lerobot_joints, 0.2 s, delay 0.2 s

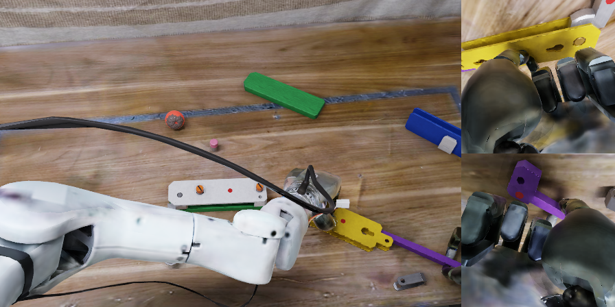R joints -96 -28 18 -140 -49 -35 32, 333 -401 13, 19 18 -96, -76 65 -3, 11, tips -6 -149 240, -7 -167 241, 5 -144 145, 30 -140 147, 46 -147 132. L joints -21 12 111 -99 -23 52 19, 454 -221 25, -4 -26 -96, 98 -20 2, 0, tips -39 160 225, -40 168 225, -22 150 141, 1 149 140, 15 160 128. Camera 29 42 881, 57 -9 -82, -15 -99 0
{"right_j1.pos": -95.6, "right_j2.pos": -28.0, "right_j3.pos": 18.4, "right_j4.pos": -139.9, "right_j5.pos": -48.7, "right_j6.pos": -34.5, "right_j7.pos": 31.8, "right_grip.pos": 11, "right_thumb_x.pos": -5.8, "right_thumb_y.pos": -149.0, "right_thumb_z.pos": 240.4, "right_index_x.pos": -6.9, "right_index_y.pos": -166.8, "right_index_z.pos": 240.7, "right_middle_x.pos": 4.7, "right_middle_y.pos": -144.0, "right_middle_z.pos": 145.3, "right_ring_x.pos": 29.8, "right_ring_y.pos": -139.6, "right_ring_z.pos": 146.7, "right_little_x.pos": 46.4, "right_little_y.pos": -147.1, "right_little_z.pos": 132.5, "left_j1.pos": -21.5, "left_j2.pos": 11.7, "left_j3.pos": 110.7, "left_j4.pos": -98.7, "left_j5.pos": -22.7, "left_j6.pos": 51.6, "left_j7.pos": 19.2, "left_grip.pos": 0, "left_thumb_x.pos": -38.7, "left_thumb_y.pos": 159.8, "left_thumb_z.pos": 225.2, "left_index_x.pos": -39.6, "left_index_y.pos": 167.8, "left_index_z.pos": 225.0, "left_middle_x.pos": -21.8, "left_middle_y.pos": 149.8, "left_middle_z.pos": 141.5, "left_ring_x.pos": 0.9, "left_ring_y.pos": 149.0, "left_ring_z.pos": 140.3, "left_little_x.pos": 15.2, "left_little_y.pos": 159.9, "left_little_z.pos": 128.1}

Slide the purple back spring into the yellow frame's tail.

{"right_j1.pos": -90.3, "right_j2.pos": -29.7, "right_j3.pos": 11.2, "right_j4.pos": -140.4, "right_j5.pos": -53.4, "right_j6.pos": -40.2, "right_j7.pos": 34.8, "right_grip.pos": 0, "right_thumb_x.pos": -5.9, "right_thumb_y.pos": -148.9, "right_thumb_z.pos": 240.4, "right_index_x.pos": -6.9, "right_index_y.pos": -166.7, "right_index_z.pos": 240.7, "right_middle_x.pos": 4.7, "right_middle_y.pos": -144.0, "right_middle_z.pos": 145.3, "right_ring_x.pos": 29.8, "right_ring_y.pos": -139.6, "right_ring_z.pos": 146.7, "right_little_x.pos": 46.3, "right_little_y.pos": -147.3, "right_little_z.pos": 132.4, "left_j1.pos": -21.5, "left_j2.pos": 11.7, "left_j3.pos": 110.7, "left_j4.pos": -98.6, "left_j5.pos": -22.8, "left_j6.pos": 51.6, "left_j7.pos": 18.9, "left_grip.pos": 0, "left_thumb_x.pos": -38.7, "left_thumb_y.pos": 159.8, "left_thumb_z.pos": 225.2, "left_index_x.pos": -39.6, "left_index_y.pos": 167.9, "left_index_z.pos": 225.1, "left_middle_x.pos": -21.8, "left_middle_y.pos": 149.8, "left_middle_z.pos": 141.5, "left_ring_x.pos": 0.9, "left_ring_y.pos": 149.0, "left_ring_z.pos": 140.3, "left_little_x.pos": 15.2, "left_little_y.pos": 159.9, "left_little_z.pos": 128.1}
